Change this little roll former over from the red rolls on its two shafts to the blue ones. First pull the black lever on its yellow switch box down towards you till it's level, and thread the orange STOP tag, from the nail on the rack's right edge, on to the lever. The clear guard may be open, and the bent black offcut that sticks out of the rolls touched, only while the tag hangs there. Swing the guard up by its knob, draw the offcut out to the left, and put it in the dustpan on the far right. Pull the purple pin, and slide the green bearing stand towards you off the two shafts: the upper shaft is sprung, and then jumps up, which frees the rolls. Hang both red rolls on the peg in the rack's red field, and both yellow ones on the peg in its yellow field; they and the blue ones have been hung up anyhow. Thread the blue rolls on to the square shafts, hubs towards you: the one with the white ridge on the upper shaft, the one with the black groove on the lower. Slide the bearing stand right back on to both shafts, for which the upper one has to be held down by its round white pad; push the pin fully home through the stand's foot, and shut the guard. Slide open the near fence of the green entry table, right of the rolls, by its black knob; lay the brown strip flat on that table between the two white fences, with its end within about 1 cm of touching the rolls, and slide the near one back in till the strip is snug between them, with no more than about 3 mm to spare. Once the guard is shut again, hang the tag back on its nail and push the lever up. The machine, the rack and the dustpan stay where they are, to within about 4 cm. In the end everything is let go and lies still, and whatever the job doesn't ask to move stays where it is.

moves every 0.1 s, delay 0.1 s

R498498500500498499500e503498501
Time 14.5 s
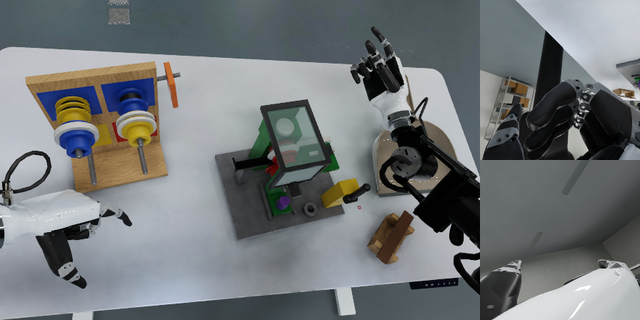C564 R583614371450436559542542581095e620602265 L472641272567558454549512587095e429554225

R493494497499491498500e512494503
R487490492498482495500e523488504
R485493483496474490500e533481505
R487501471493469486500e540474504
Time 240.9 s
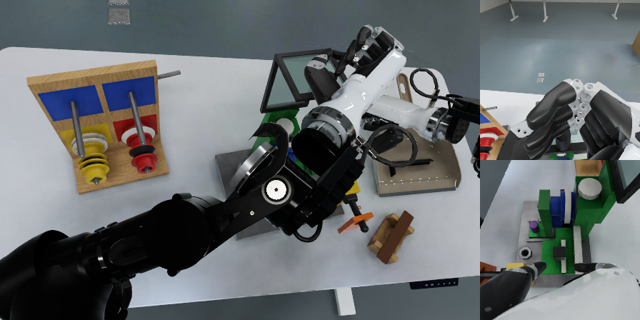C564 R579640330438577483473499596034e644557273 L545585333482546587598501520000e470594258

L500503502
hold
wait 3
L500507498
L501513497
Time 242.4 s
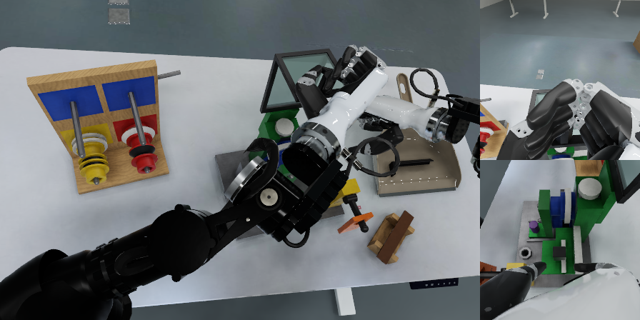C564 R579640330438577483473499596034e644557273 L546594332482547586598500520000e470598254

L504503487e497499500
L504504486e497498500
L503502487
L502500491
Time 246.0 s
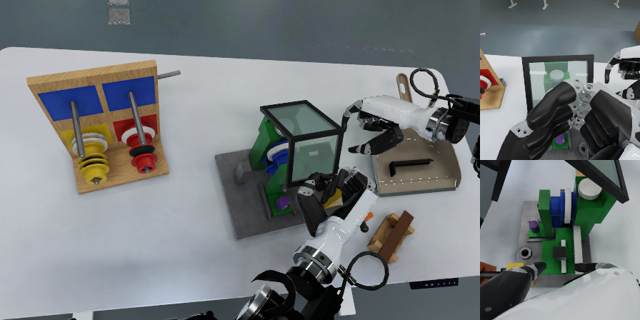C564 R579640330438577483473499596034e644557273 L554624303482550585598500520000e472611236

L500516497497500500500
L500516497
L500511498
L500512498498500500500
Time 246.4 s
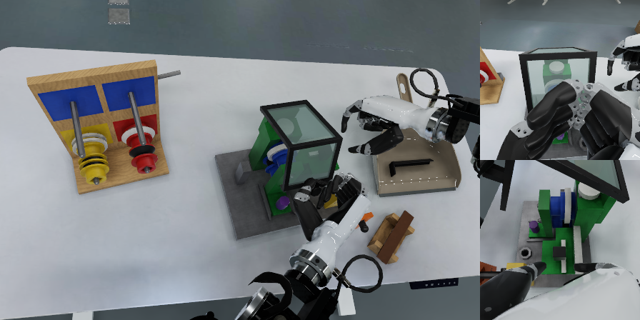C564 R579640330438577483473499596034e644557273 L554629302483552584598500520000e472612234

L501514499
L500516499498500500500
L500516499
L500512499e500499503
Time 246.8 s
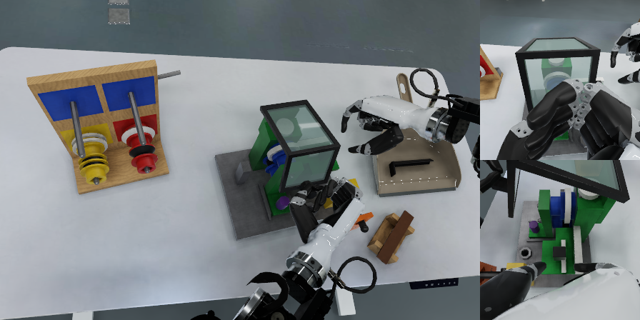C564 R579640330438577483473499596034e644557273 L554634302483554583598500520000e472613233

L500512500498500500500e499498504
L498511504
L498513504499500500500
L498515503498500500500
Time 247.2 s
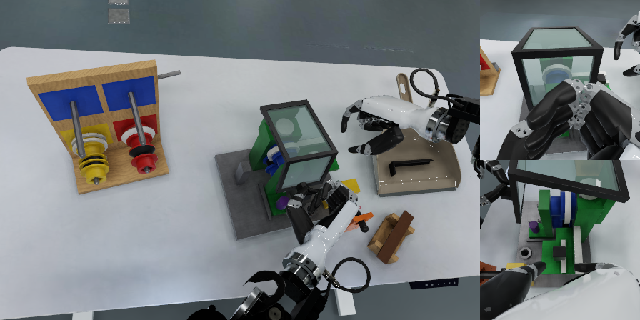C564 R579640330438577483473499596034e644557273 L554639302483555582598500520000e473613233

L499511501
L499511502498500500500
L499513503
L499513503
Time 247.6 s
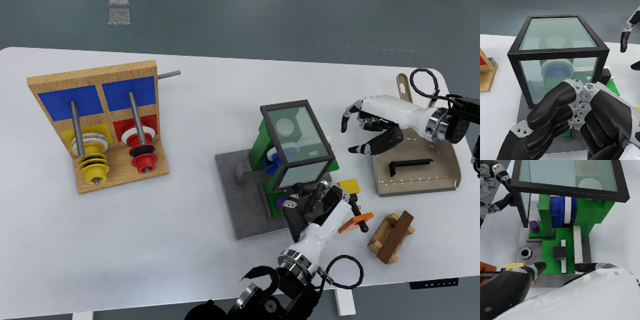C564 R579640330438577483473499596034e644557273 L554644304484557580598500520000e473613232

L499508502
L499507501498500500500
L499508502
L499507502
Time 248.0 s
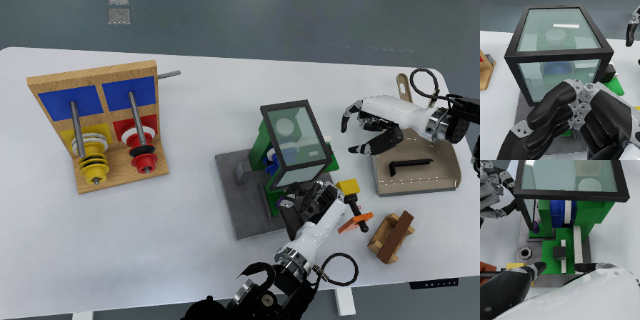C564 R579640330438577483473499596034e644557273 L553648305484559579598500520000e474614232

L500504501
L501497496
L502492492
L503490491
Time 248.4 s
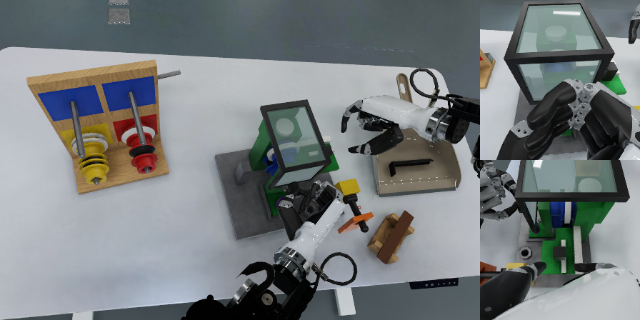C564 R579640330438577483473499596034e644557273 L554648304483559579598500520000e474614232

L502490491
L502489491
L502490491
L501494495
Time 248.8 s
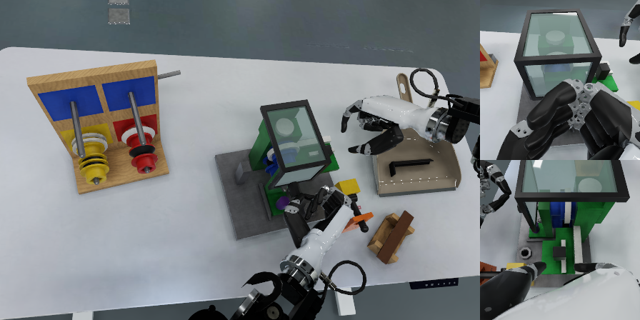C564 R579640330438577483473499596034e644557273 L555644300484559579598500520000e473614231

L500498498
hold
hold
R497507499
R494514498
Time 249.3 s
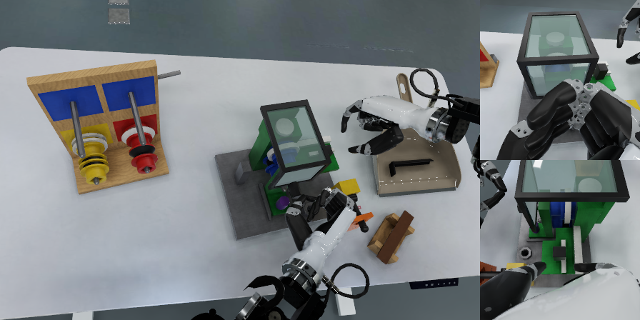C564 R579640330438577484473499596034e644557273 L555643300484559579598500520000e473614231

R493518497
R493518497
R492516497
R491513496
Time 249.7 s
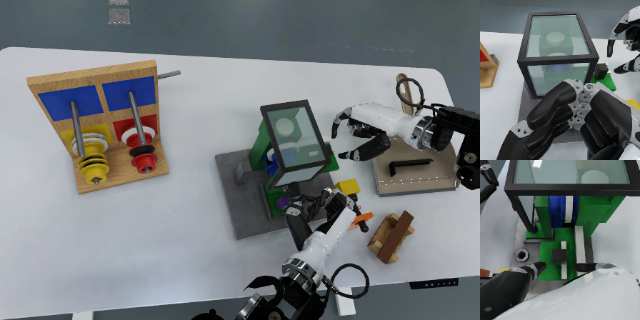C564 R576647329438577484473499596034e641561275 L555643300484559579598500520000e473614231

R492511497
R493510498
R495508499
R496505499
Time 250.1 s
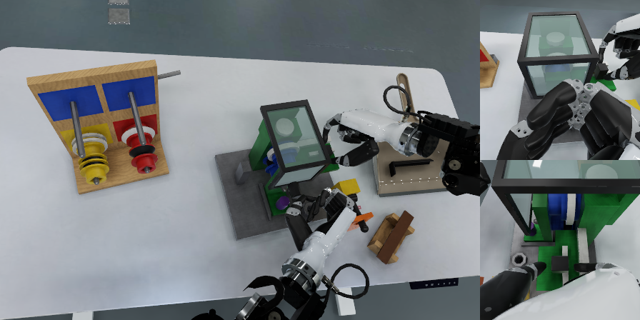C564 R573651328438577483473500596034e639564276 L555643300484559579598500520000e473614231

R499502500500500500474
R500501500500500500474
R500501500500500500490
R500501500500500500494
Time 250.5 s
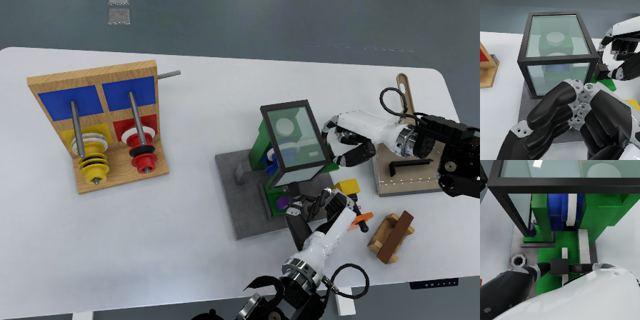C564 R572652328438577483473500596020e638565276 L555643300484559579598500520000e473614231

R500500500500500500494
R500500500500500500494
R502501496
R503501491
R504500488
R504500487
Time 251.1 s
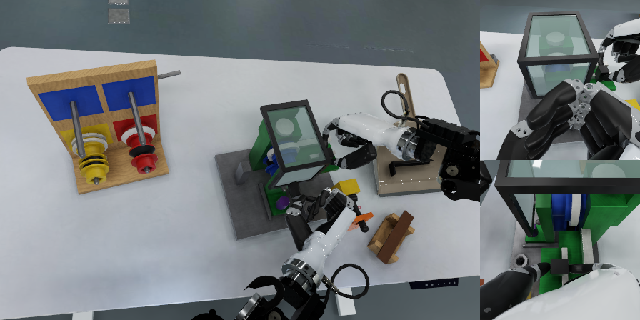C564 R573652326438577484473499596021e639565276 L555643300484559579598500520000e473614231

R503501491
R502501495
R502500496
R502500495
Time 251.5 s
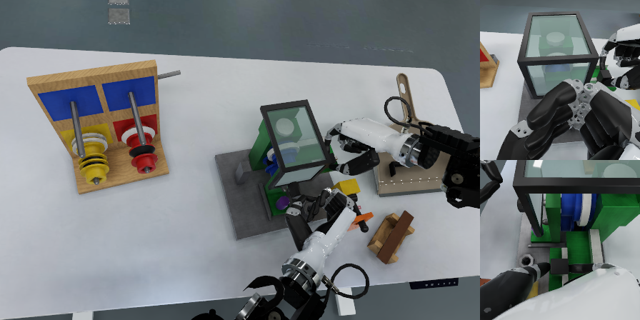C564 R573652324438577484473499596021e641564275 L555643300484559579598500520000e473614231

R502501496
R501501497
R501500497500500500521
R501500497500500500521
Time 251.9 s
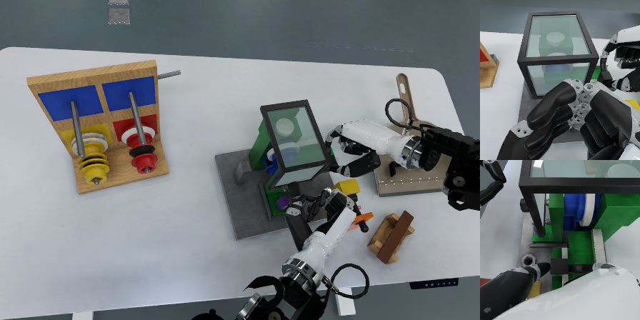C564 R574652323438577484473499596022e641564275 L555643300484559579598500520000e473614231

R501501499500500500512
R501500500500500500505
hold
hold
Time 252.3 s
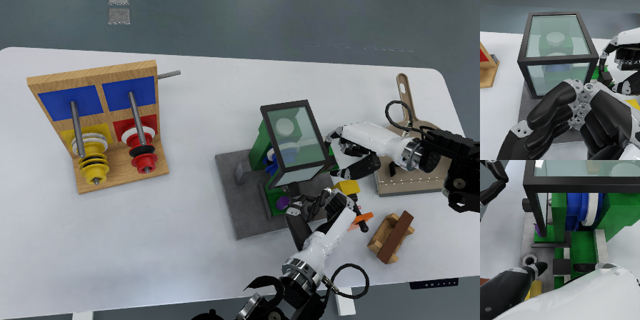C564 R574652322438577483473499596033e642563274 L555643300484559579598500520000e473614231

hold
R507491502
R513483504
R513485506500501500507
R508490504500500500507
R503495501500500500505
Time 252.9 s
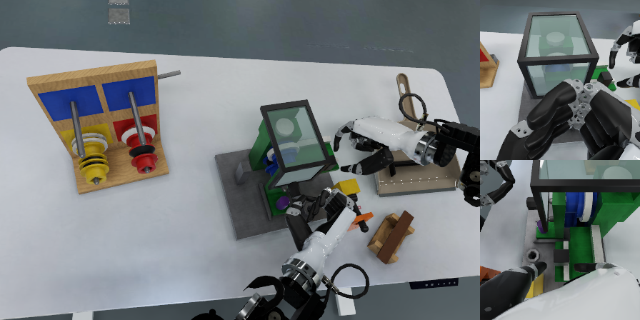C564 R578647323438577483473500596035e645560273 L555643300484559579598500520000e473614231

R501498501
hold
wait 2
R503500502502499500500e501501499
R511503505505498500500e504503497
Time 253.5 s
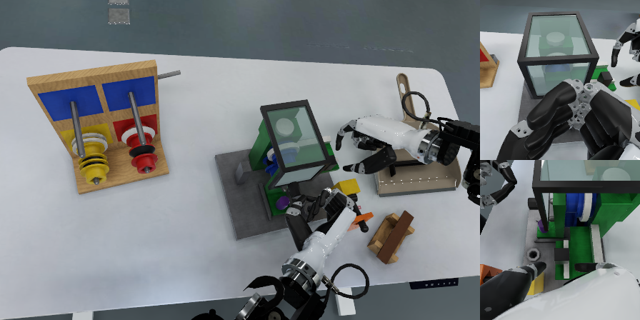C564 R578646323438577483473499596036e646560272 L555643300484559579598500520000e473614231

R525509508507495499500e509507493
R538515507509492497500e513509490
R549519501510490495500e515510487
R557525490509486492500e517510484
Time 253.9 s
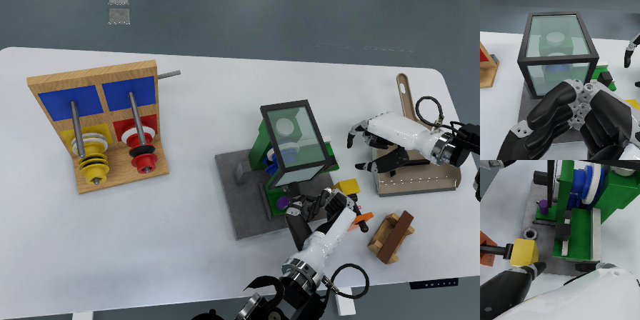C564 R589650326442580486462488592036e649562269 L555643300484559579598500520000e473614231

R564529478507484490500e517510483
R567531467503483489500e516508482
R566531459499482488500e514507483
R560526458497484488500e512505485
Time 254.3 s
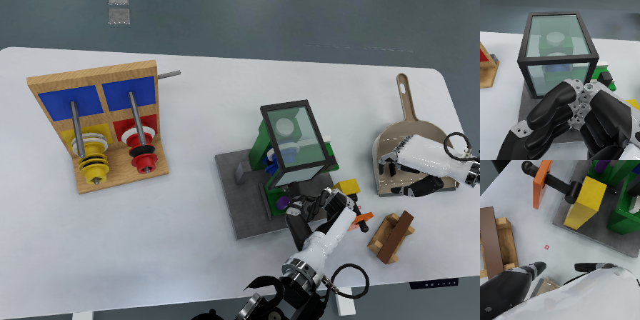C564 R613661315458588480437488577036e655566263 L555643300484559579598500520000e473614231

R548519463497488491500e509503488
R530511477498493494500e505502493
R513505491499497497500e502501497
R503501499
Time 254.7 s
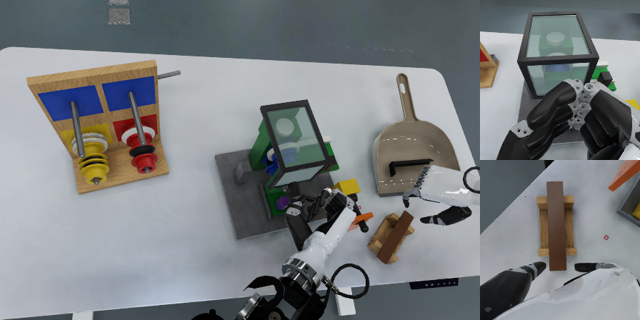C564 R629667303472592471425498566036e659567259 L555643300484559579598500520000e473614231

hold
hold
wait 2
R499504500
R499509500
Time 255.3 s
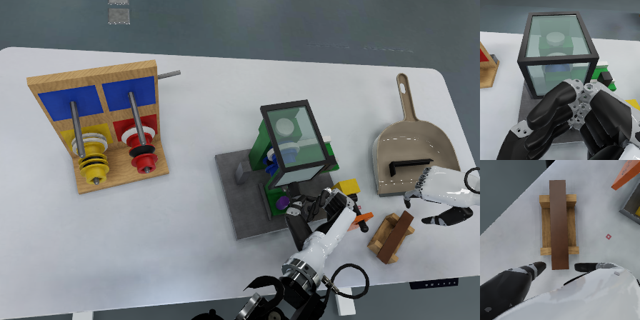C564 R630668303472592471425498566036e659567259 L555643300484559579598500520000e473614231

R499513499
R499514499
R499514499
R499513499
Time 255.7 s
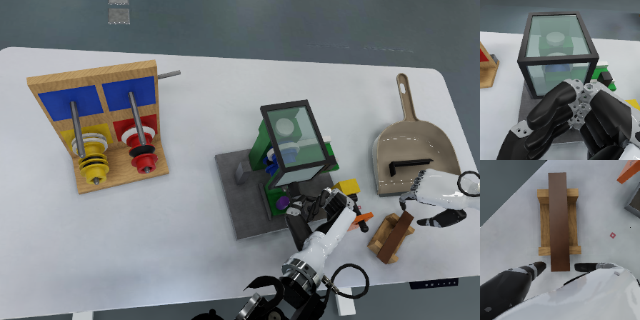C564 R630672303472592472425498566036e657571260 L555643300484559579598500520000e473614231

R499509499
R499506500
R499503500500500500473
R499501500499500500473e502504497
